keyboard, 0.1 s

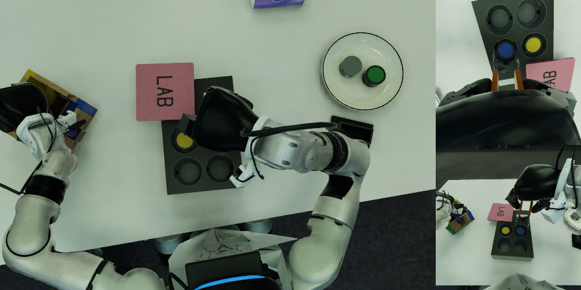R -1 574 107, -3 99 12, -100 -5 9, 38, tips -30 62 129, -30 107 124, -56 44 53. L -401 702 145, -45 89 -11, -24 0 97, 48, tips 27 55 123, 31 115 125, 53 41 49. Camera 780, 0 99 12, 100 0 0

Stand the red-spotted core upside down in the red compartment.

R> z3 L> r5 z7
